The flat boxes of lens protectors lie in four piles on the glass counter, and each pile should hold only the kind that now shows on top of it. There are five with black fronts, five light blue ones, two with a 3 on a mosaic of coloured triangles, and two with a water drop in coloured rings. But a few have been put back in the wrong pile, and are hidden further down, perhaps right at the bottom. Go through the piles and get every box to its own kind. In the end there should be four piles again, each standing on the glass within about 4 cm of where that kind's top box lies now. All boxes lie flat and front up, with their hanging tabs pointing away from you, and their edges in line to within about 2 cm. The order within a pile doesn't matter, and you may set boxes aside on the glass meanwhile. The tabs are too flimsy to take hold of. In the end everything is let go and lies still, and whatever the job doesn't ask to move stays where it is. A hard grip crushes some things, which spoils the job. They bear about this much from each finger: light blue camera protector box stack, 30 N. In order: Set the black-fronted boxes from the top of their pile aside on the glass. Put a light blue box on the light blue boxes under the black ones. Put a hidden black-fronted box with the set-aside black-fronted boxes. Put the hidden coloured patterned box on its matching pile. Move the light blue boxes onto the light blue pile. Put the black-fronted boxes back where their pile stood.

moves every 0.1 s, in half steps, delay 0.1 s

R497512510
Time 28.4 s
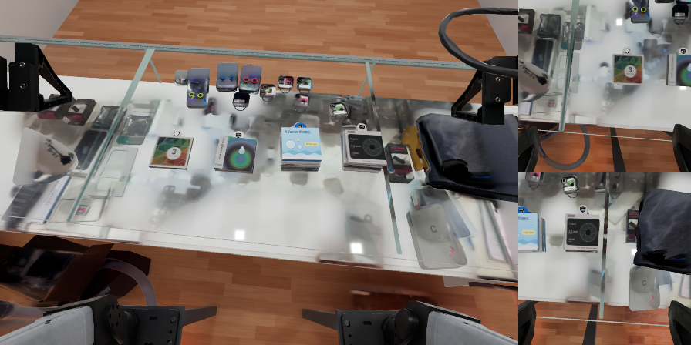C564 R577564303502589545600499497098 L426560307499587550600502498098

R492526520
R488550538
R481568550
R476594563491504501500
R472612571482506503500
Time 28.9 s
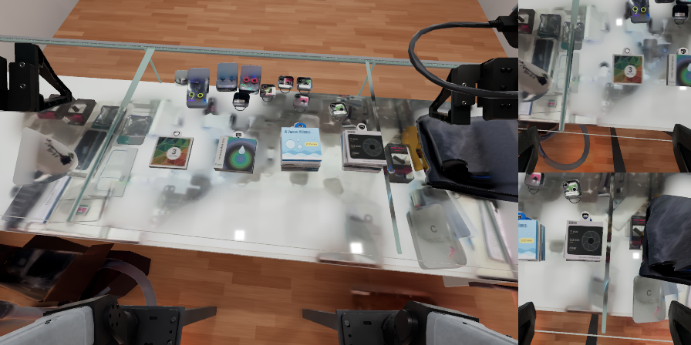C564 R574575312501589545600500499098 L426560307499587550600502498098

R471626574475508503500
R473628573474508501500
R475628569477510502500
R475630566478510501500
R480630551481508501500
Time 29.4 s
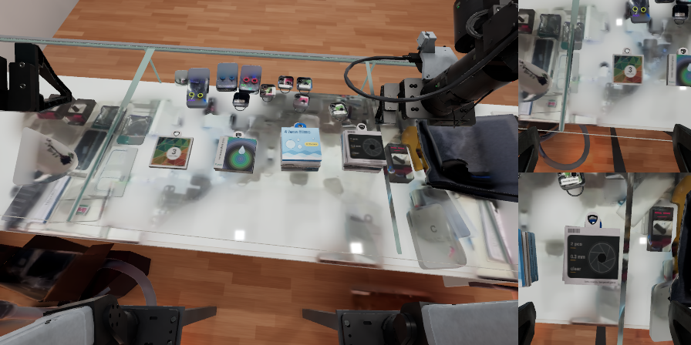C564 R568603328500596529600502496098 L426560307499587550600502498098

R483628541487506499500
R488600521492504499500
R487576506
R488548501
R488534501
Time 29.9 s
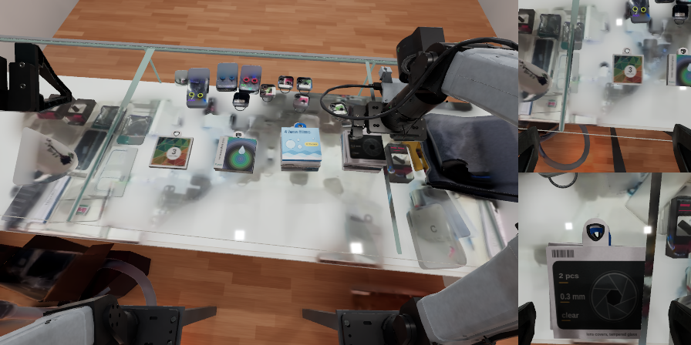C564 R566623333500597524600502493098 L426560307499587550600502498098

R491520501
R494512502
R497508502
R497506502
R497508502
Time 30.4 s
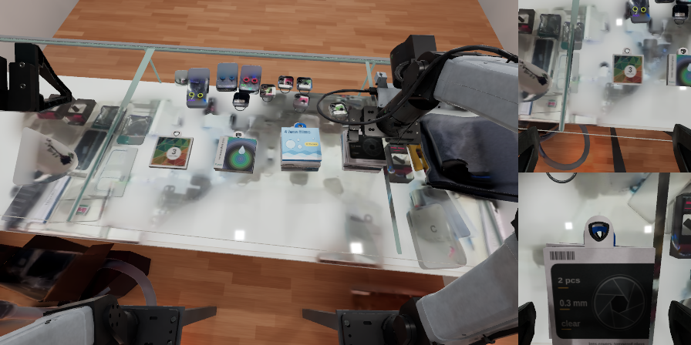C564 R565624333500597524600502493098 L426560307499587550600502498098

R496506501
R497504500
hold
hold
hold
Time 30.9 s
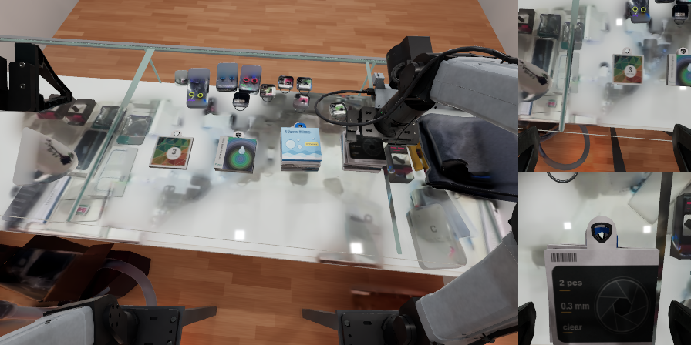C564 R565625333501597523600501493098 L426560307499587550600502498098

R502510499498500501500
R502518496496500501500
R500530493490500500500
R501534492490500500500
R501528494490500500500
R501520494493500500500
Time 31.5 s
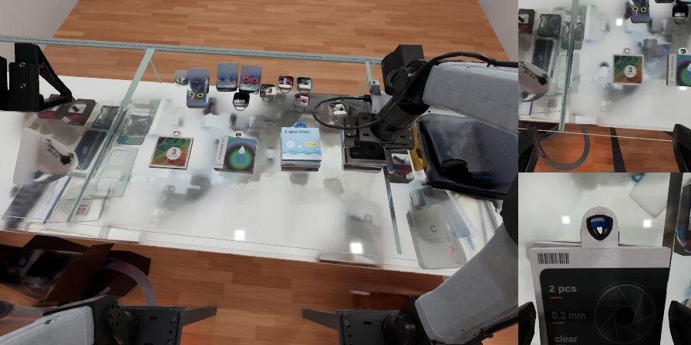C564 R565631332501598518600500493098 L426560307499587550600502498098

R500510497
hold
hold
hold
R501498502500500500495
R501498502500500500495
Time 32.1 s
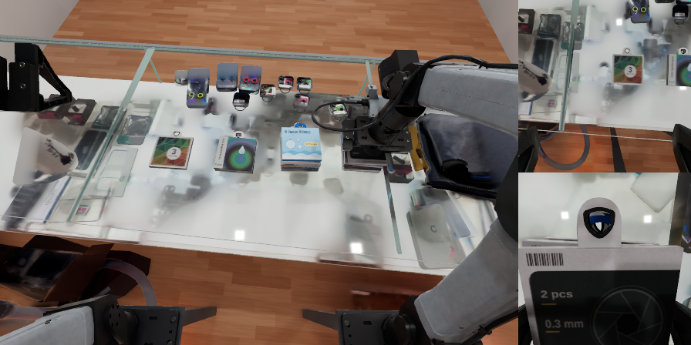C564 R565632332501599516600500493096 L426560307499587550600502498098

R501490502503500500494
R501484504504500499494
R500474507507500500494
R501462509512500499494
R494442499512500499495
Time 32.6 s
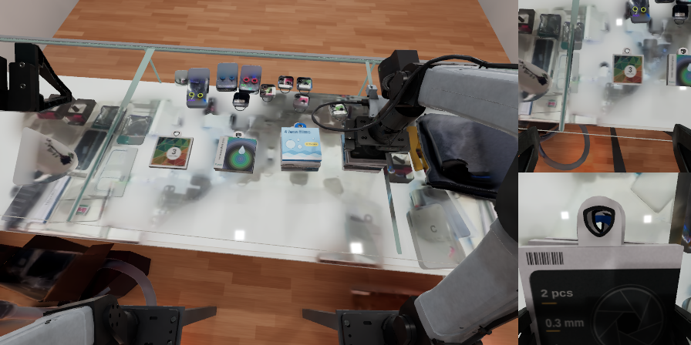C564 R565632332501599517600500493089 L426560307499587550600502498098

R488422486510500500495
R462420446510498500507
R440428418510498500500
R425452386503498500500
R424470378
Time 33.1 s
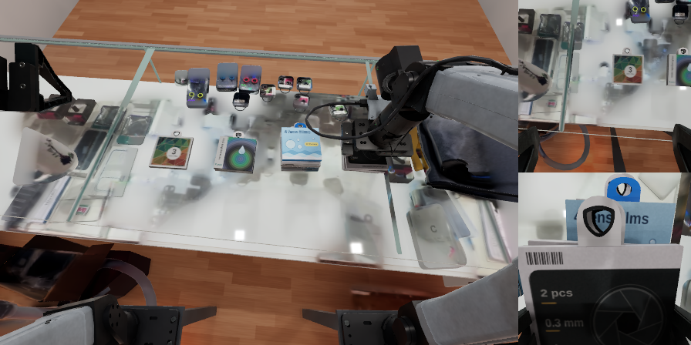C564 R556623319501598517600500497089 L426560307499587550600502498098

R434506388500504500500
R442534399500506500500
R466560441501508502500
R484570474504508502500
R497554495506508501500
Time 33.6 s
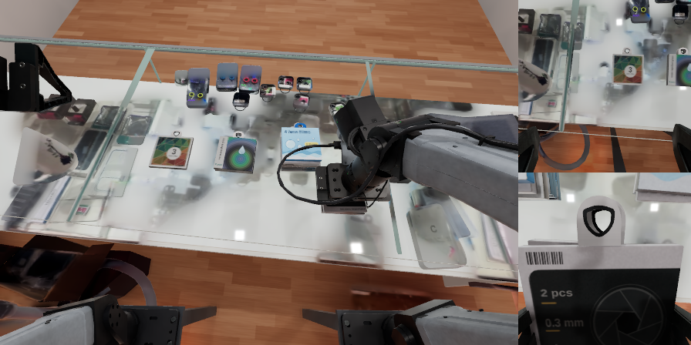C564 R544632301500599517600500497089 L426560307499587550600502498098

R500544493
R501528494
R502518499
R500508500
hold
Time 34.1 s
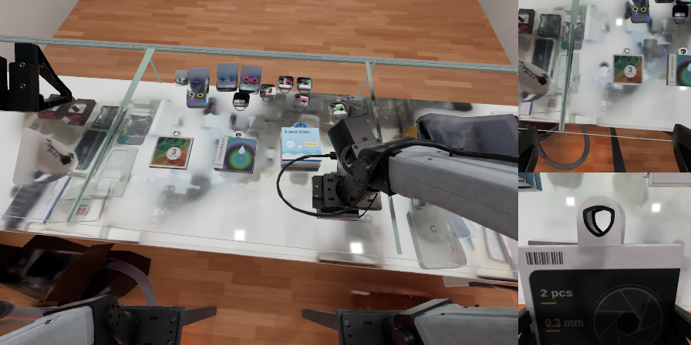C564 R544638300501599516600500495089 L426560307499587550600502498098

hold
hold
R499490506506500501514
R499480508508500501510
R498466514514500502506
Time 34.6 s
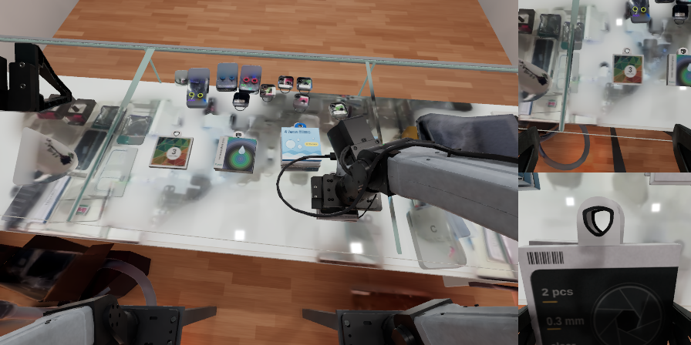C564 R544638300501599517600500495098 L426560307499587550600502498098

R497450520521500505500
R495448521521500505500
R497454517518500505500
R498442511512500504500
R499420508508500501500
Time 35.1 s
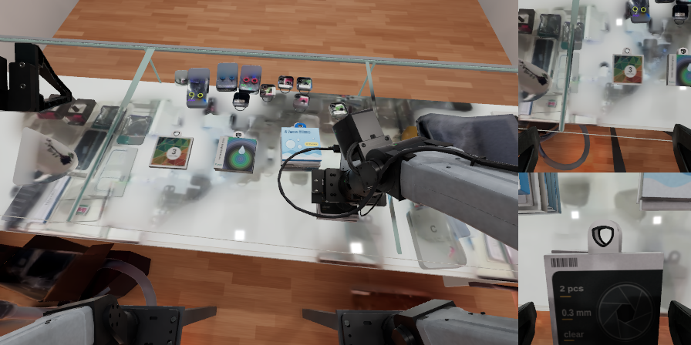C564 R544632302499597525600502495098 L426560307499587550600502499098

R483390539508498501500
R465364579511498502500
R440394620507498503500
R428442641501498502500
R423494642
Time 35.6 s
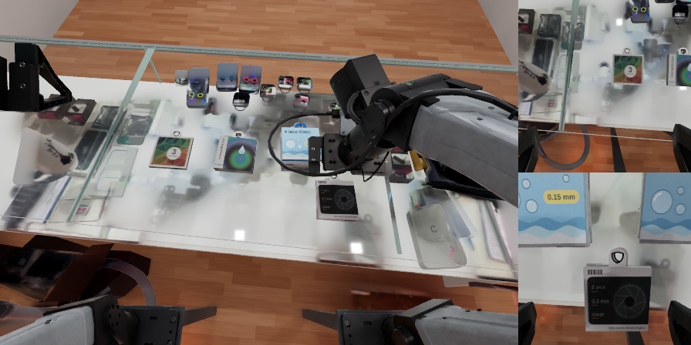C564 R537614317499597523600501497098 L426560307499587550600502499098

R426512635498500501500
R446526594
R465534559
R481526525
R485514518
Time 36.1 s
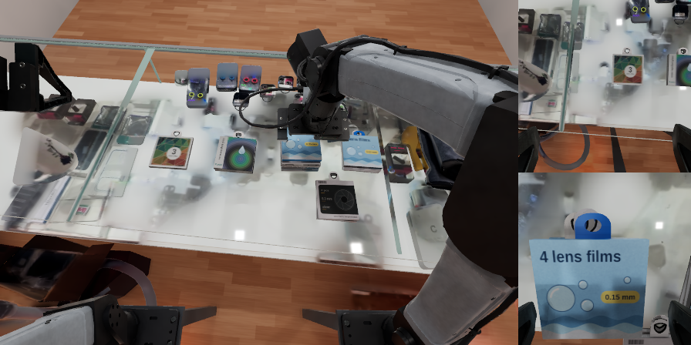C564 R527623333500598521600501497098 L426560307499587550600502499098

R491504509
R495504503
R498504501
R500504500
R500504500
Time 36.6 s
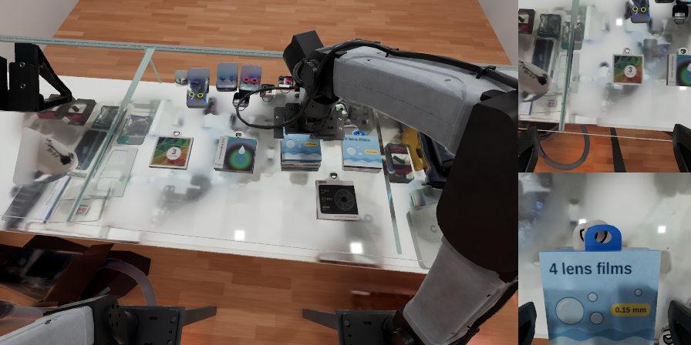C564 R526623335499597522600502497098 L426560307499587550600502499098

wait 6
R499504498497498500500
R496508498
R496512498
R498510497496498501500
R500514497
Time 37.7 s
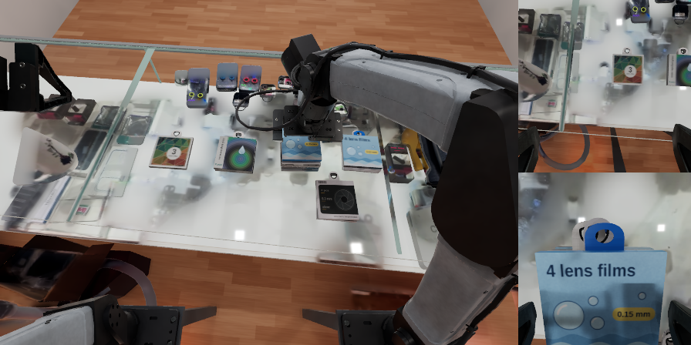C564 R525625334499598521600501497098 L426560307499587550600502499098

R500516497494498499500
R500512497
R499504498
hold
R500496500
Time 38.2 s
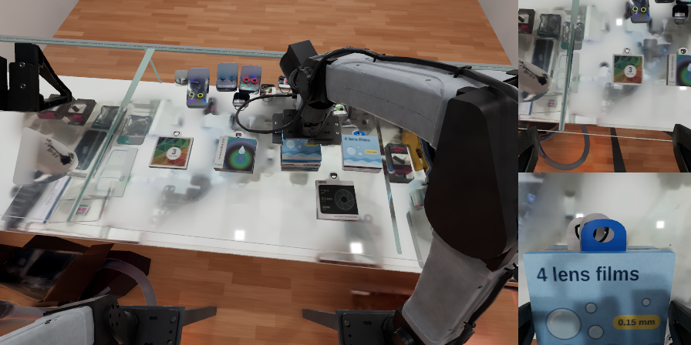C564 R525628334500598519600500497098 L426560307499587550600502499098

R500496500
R500496500
R500496500
R500496500
R500496500
R500496500
R498496501
R498496501
R500496503
R500496503
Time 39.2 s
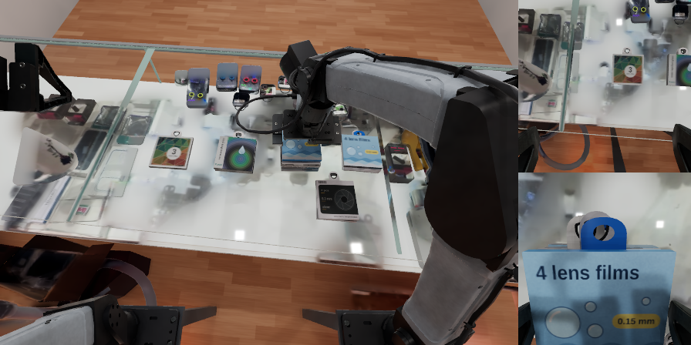C564 R525628334500598519600500498098 L426560307499587550600502499098

R500496503
R500496503
R500496503
R500496503
R500496503
R500496503
R500496503
R500496503
R500496503
R500496503
R500496503
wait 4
R500500500500500500495
R500500500500500500495
R500492500501500502494
R498486501504500502494
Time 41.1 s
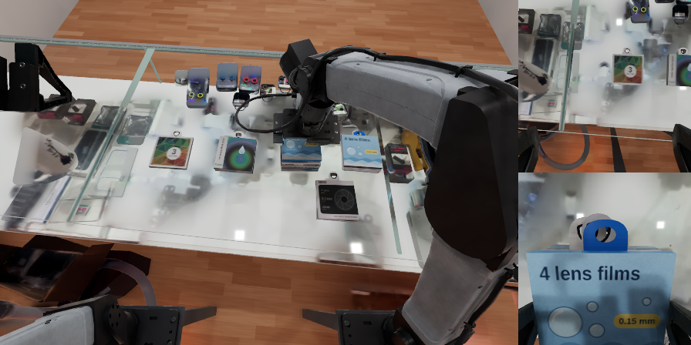C564 R525628334500598519600500498092 L426560307499587550600502499098

R498474504507500503494
R496464505510500503495
R521454505510502503495
R546448502508502504507
R593456501504504502500
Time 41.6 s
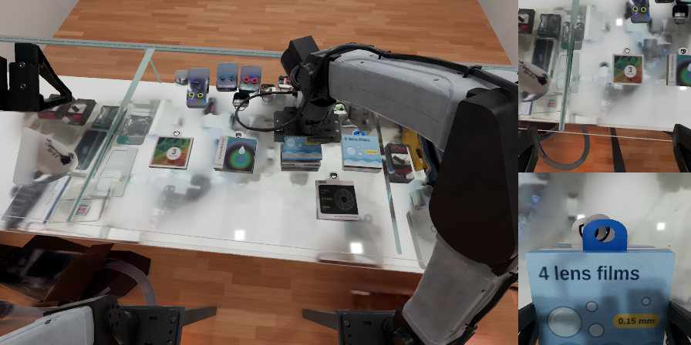C564 R527624334499598521600502498092 L426560307499587550600502499098

R634472496500506500500
R658498485495506496500
R661516475489504495500
R624542474490500497500
R592560477494496499500
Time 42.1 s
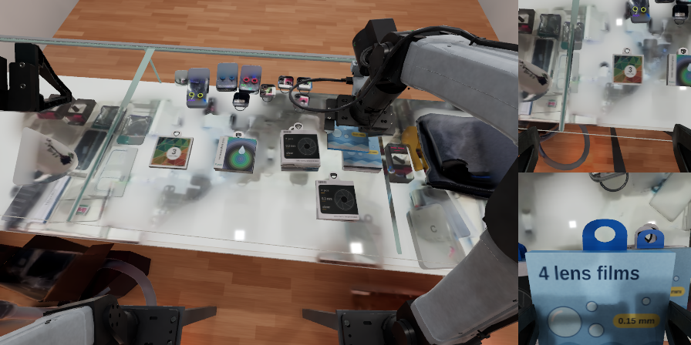C564 R558621335502598520599501488092 L426560307499587550600502499098

R549562480496492501500
R521556481496492501500
R506548484496492501500
R503544480494496502500
R505538479491498501500
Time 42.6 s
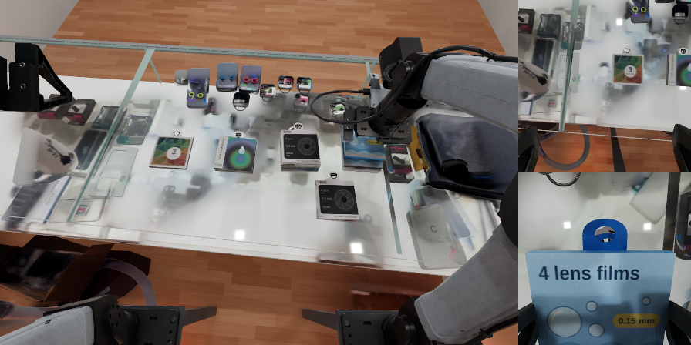C564 R563628335501598522600501491092 L426560307499587550600502499098

R505534482491500501500
R505532482491500501500
R503532483493500500500
R503530483493500500500
R505530482493500500500
R504524485493500500500
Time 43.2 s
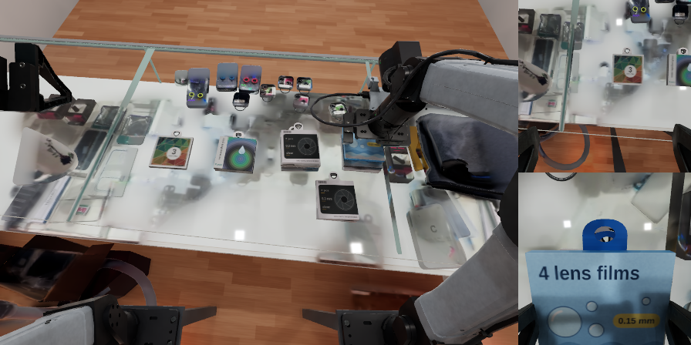C564 R564630334501598520600501492092 L426560307499587550600502499098

R501516492
R500506497
hold
hold
hold
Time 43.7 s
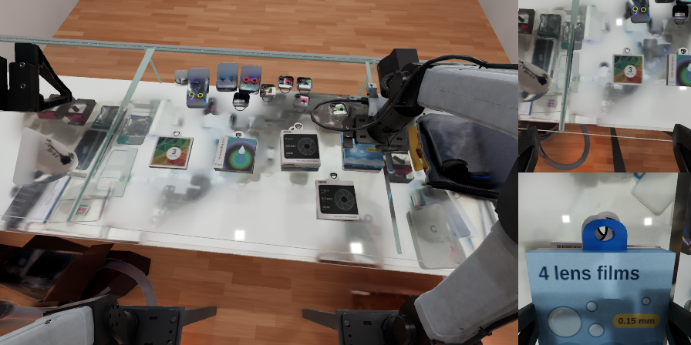C564 R564632333501598518600501492092 L426560307499587550600502499098

R500490503503500500514
R501482504506502501507
R500468507510502500505
R500452510514500500500
R487436509514500500500
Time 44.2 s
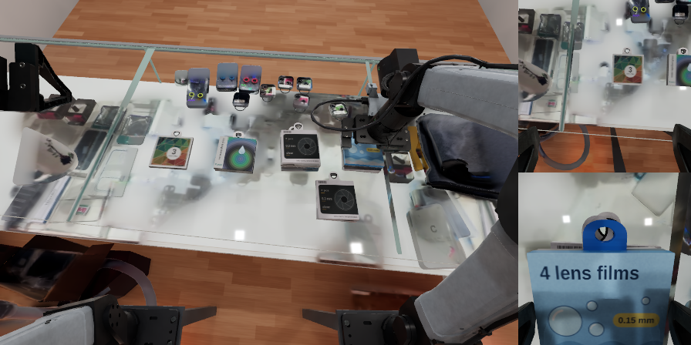C564 R564631333501598519600501492098 L426560307499587550600502499098

R475422510513502501500
R433426508508500501500
R391430518510496500500
R358438524512494499500
R353450520510496500500
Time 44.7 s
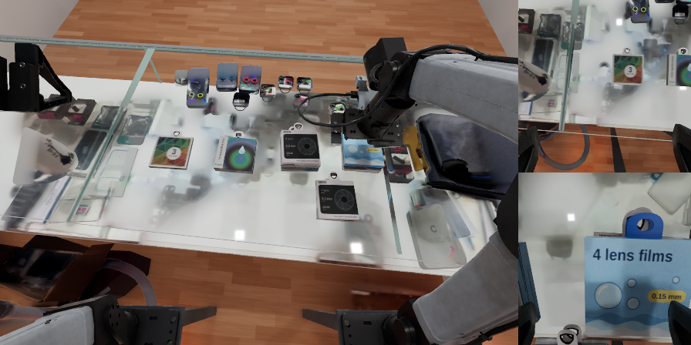C564 R549624332498598519600502497098 L426560307499587550600502499098

R366470518507502500500
R377492513503506498500
R415510508502508496500
R445514509505510497500
R475508513508510497500
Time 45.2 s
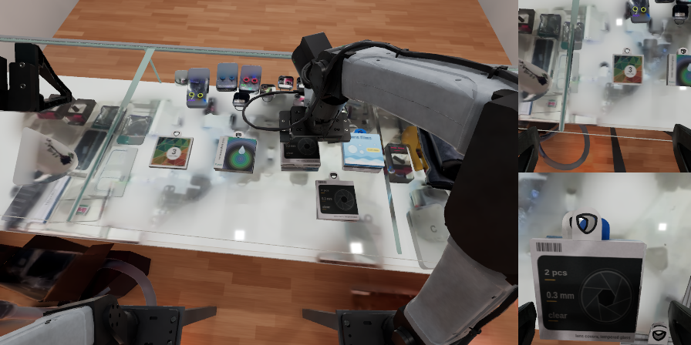C564 R527625332497598519600502501098 L426560307499587550600502499098

R485506513508508497500
R490502507505504497500
R493502500
R494500499
R494500499
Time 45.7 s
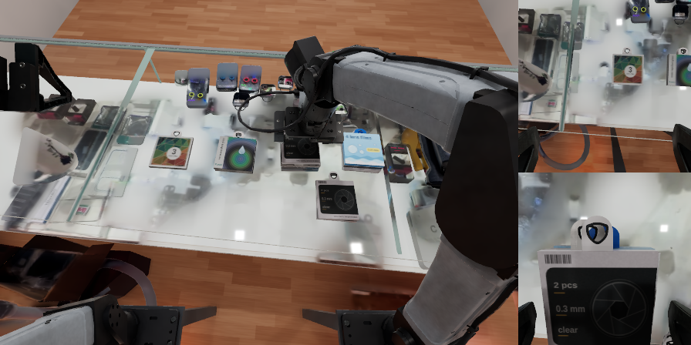C564 R526626334497598521600503498098 L426560307499587550600502499098

R494500499
R494500499
R494500499
hold
hold
hold
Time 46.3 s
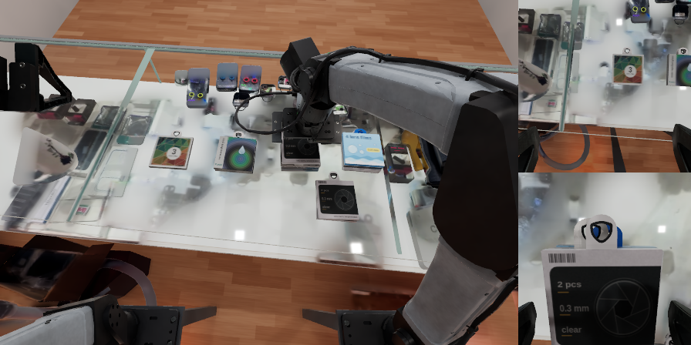C564 R525626334499598522600501498098 L426560307499587550600502499098

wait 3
R499504498
R499510498497498500500
R499520496494498499500
R501526494492498499500
R501518494494498499500
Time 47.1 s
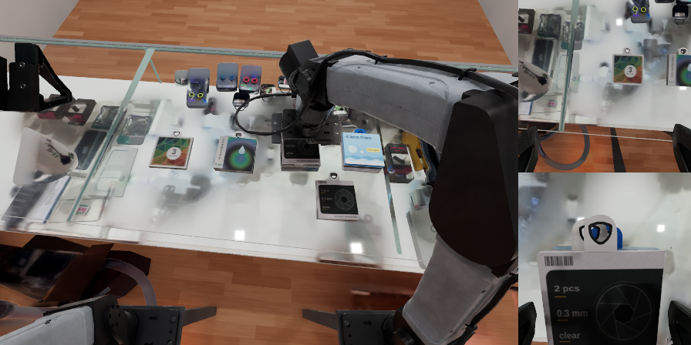C564 R525629334500598520600500498098 L426560307499587550600502499098

R500508497
hold
hold
R499500498498498501495
R499498498498498501495
R499500498498498501494
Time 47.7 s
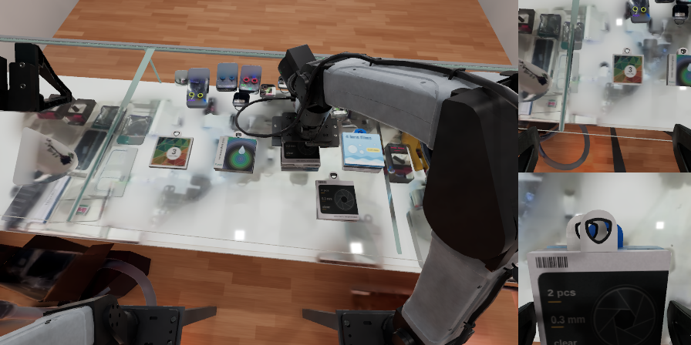C564 R525630333501598519600500498094 L426560307499587550600502499098

R499500498498498501494
R499498498498498501494
R499498498498500501494
R499498498498500501495
R500498500500500500495
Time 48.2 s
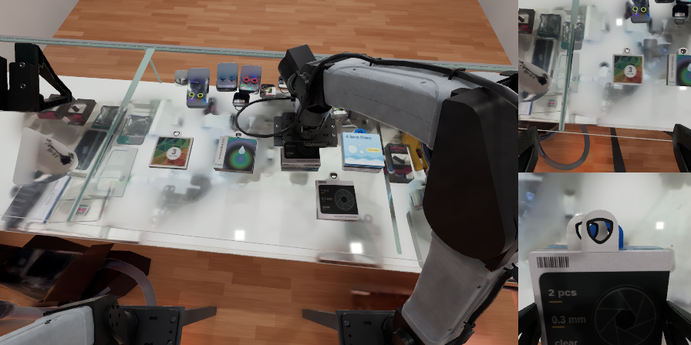C564 R525630333501598519600500498089 L426560307499587550600502499098

R500492503501500502507
R500484503504500502500
R499474506507500503500
R497464507510500503500
R510454486508500504500
R520444466508500504500
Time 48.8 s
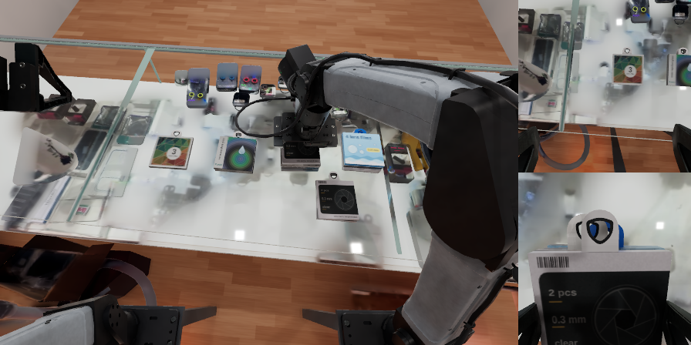C564 R525629333501598519600500498089 L426560307499587550600502499098

R548446425507502503500
R567456394504504502500
R581476375503506500500
R585490377503506500500
R568518406503504500500
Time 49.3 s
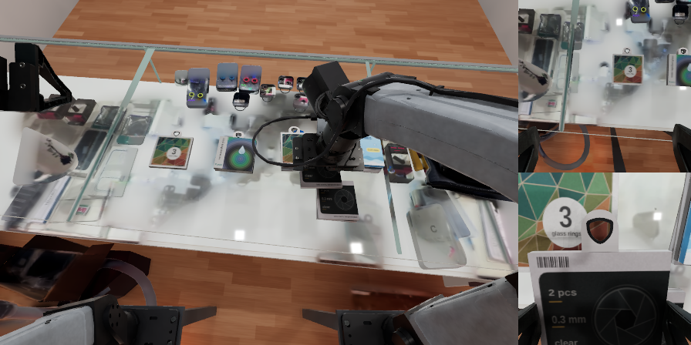C564 R537624310501599517600500498089 L426560307499587550600502499098

R549542434506502501500
R531546468
R525538483
R516520501506502501500
R511514502
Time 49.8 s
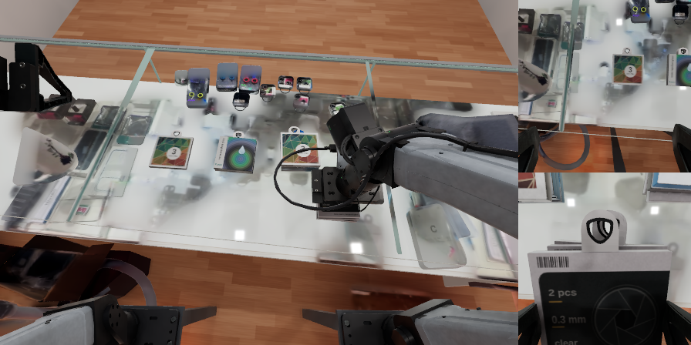C564 R543633302501598518600500497089 L426560307499587550600502499098

R509510499
R510506498
R509506499
R509504499
R508504497
R508504497
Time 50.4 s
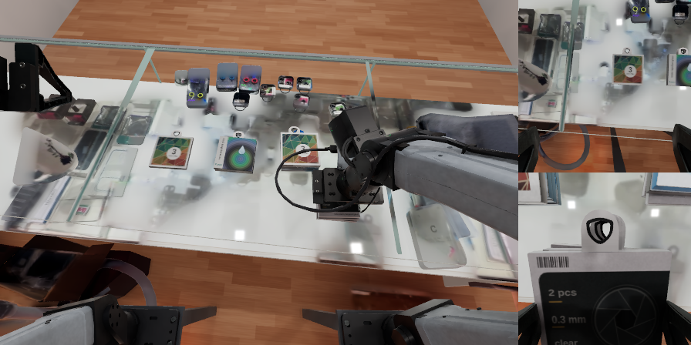C564 R544634302501598518600500498089 L426560307499587550600502499098

R506502498
R504498502
hold
hold
hold
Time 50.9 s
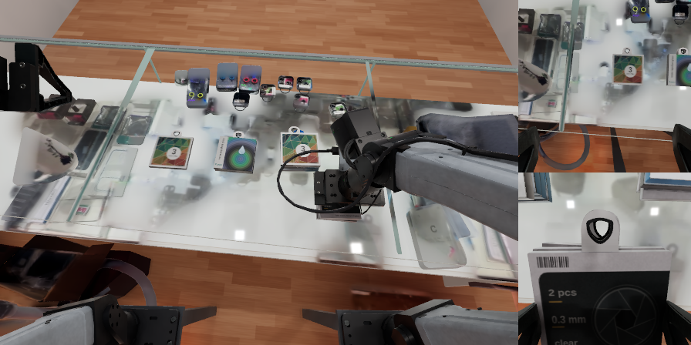C564 R545634301501598518600500497089 L426560307499587550600502499098

hold
hold
hold
hold
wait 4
R498490504504500502514 L515506504
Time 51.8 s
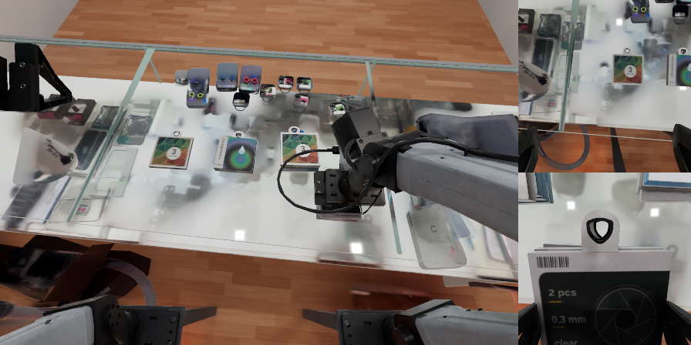C564 R545634301501598519600500497089 L426560307499587550600502499098

R497482507507500503510 L530514508
R495470511512500504506 L558530516
R496464512515500504500 L573538517
R514448510512500504500 L595546521500492500500
R531438505 L608552525498488501500
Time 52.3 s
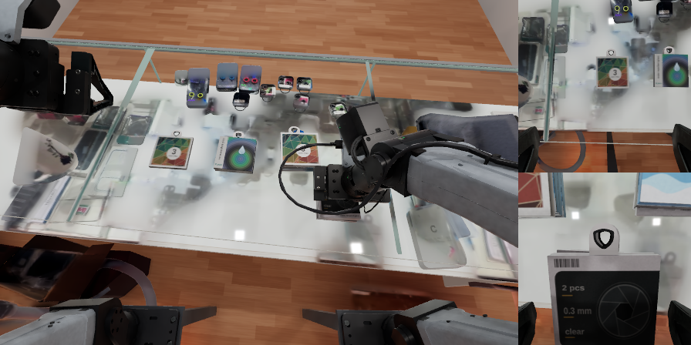C564 R545628303498596527600503496098 L441567311503587549600502492098

R571422507504498499500 L613560528496486501500
R597402523513494498500 L613568536494484502500
R618396529519490496500 L611576540491482501500
R623400526520484493500 L612576538491484501500
R605418521514482495500 L612576538490484500500
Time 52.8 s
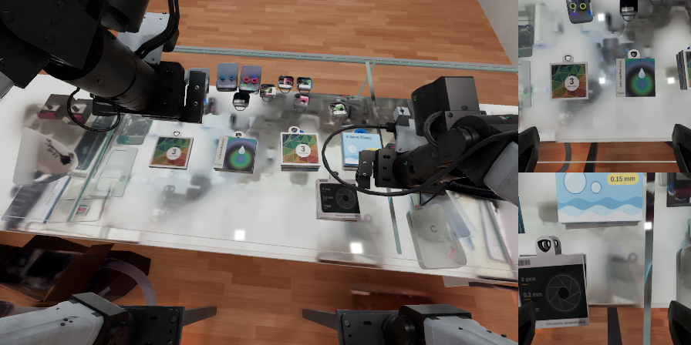C564 R568612304502595532599502489098 L470581318503589545600501491098

R587430520509480496500 L615572539490486500500
R559446517506480498500 L619564544494488499500
R543462519504482499500 L624556548498490497500
R518482515501484502500 L624558548499492496500
R505488514500488503500 L624564548499492496500
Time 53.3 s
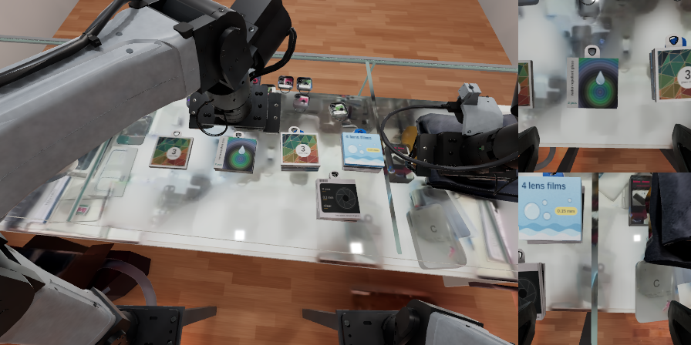C564 R583603305502593536600500495098 L496599325502593536600501493098

R498492511500492503500 L621572544498494497500
R498492511 L620576543499494498500
R498492511 L609582541502494499500
R498492511 L599588536503494498500
R499494508 L563576524506494498500
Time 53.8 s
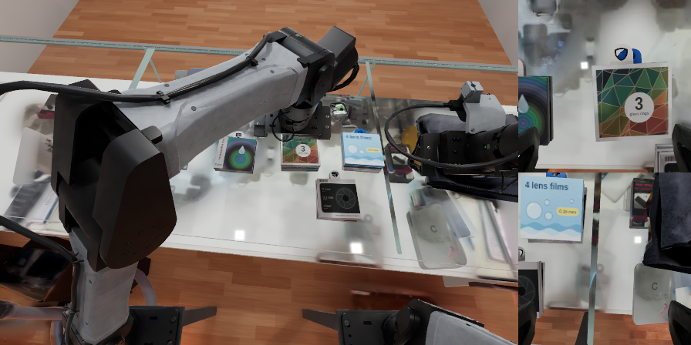C564 R582602306500593536600501498098 L520618332502594533600500494098

R499498506 L535562515504494499500
L515538507506496501500
L503534500503496505500
L497532495500498507500
L497526495500500507500
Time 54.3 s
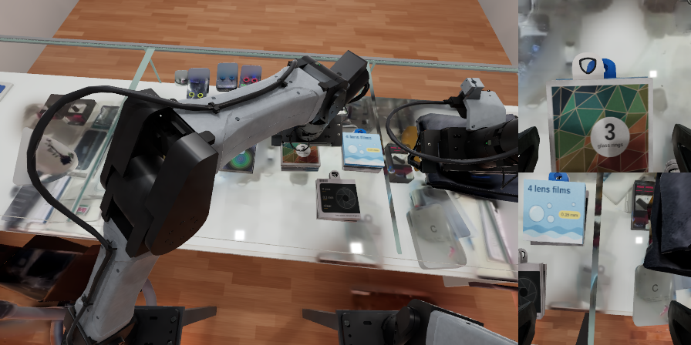C564 R582602306500593536600501498098 L525625333504594535600497496098

L496520498500500507500
L496518498500500507500
L496518498500500507500
L496518498
L497514500
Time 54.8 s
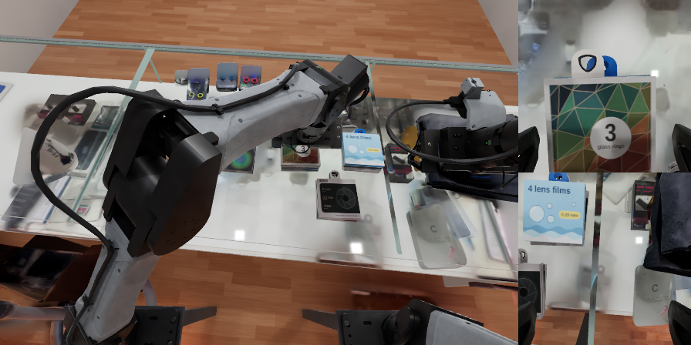C564 R582602306500593536600501498098 L525627333503594535600498496098

L497508500
hold
hold
hold
hold
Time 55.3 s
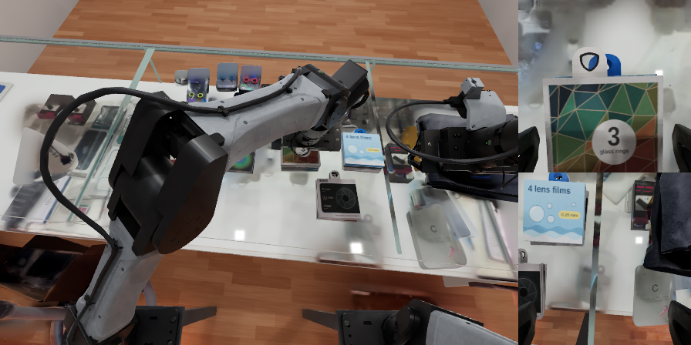C564 R582602306500593536600501498098 L525628333501594535600500496098

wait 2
L502502499499498498500
L503504498498498497500
L503508498
L503510498
L502512496
L502516496497500500500
L501522494496500501500
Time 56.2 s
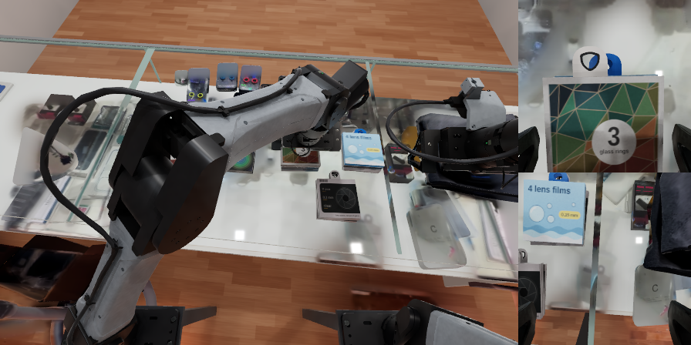C564 R582602306500593536600501498098 L525628333501594535600500497098

L501524494494500502500
L499520496
L502512496
L503502498
L504500499
